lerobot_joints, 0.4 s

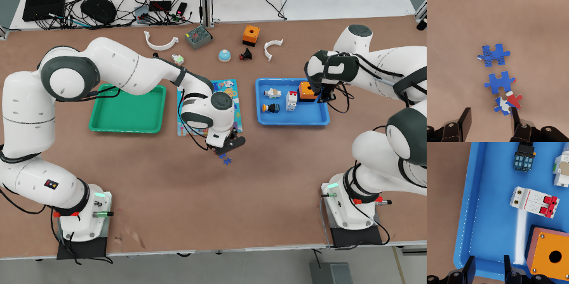R joints -36 -24 52 -157 30 137 -107, 370 -449 152, 0 0 -100, 99 14 0, 36. L joints -23 44 -47 -114 47 137 58, 219 -29 36, 0 0 -100, -39 92 0, 49. Camera -233 9 1076, 41 0 -91, -4 -100 -1
{"right_j1.pos": -36.4, "right_j2.pos": -24.1, "right_j3.pos": 52.1, "right_j4.pos": -157.1, "right_j5.pos": 29.7, "right_j6.pos": 137.4, "right_j7.pos": -107.1, "right_grip.pos": 40, "left_j1.pos": -23.5, "left_j2.pos": 43.6, "left_j3.pos": -46.9, "left_j4.pos": -113.9, "left_j5.pos": 47.4, "left_j6.pos": 136.9, "left_j7.pos": 57.5, "left_grip.pos": 54}

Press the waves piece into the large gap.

{"right_j1.pos": -36.4, "right_j2.pos": -24.1, "right_j3.pos": 52.1, "right_j4.pos": -157.1, "right_j5.pos": 29.7, "right_j6.pos": 137.4, "right_j7.pos": -107.1, "right_grip.pos": 40, "left_j1.pos": -31.1, "left_j2.pos": 43.6, "left_j3.pos": -45.2, "left_j4.pos": -113.0, "left_j5.pos": 45.9, "left_j6.pos": 137.3, "left_j7.pos": 45.3, "left_grip.pos": 54}
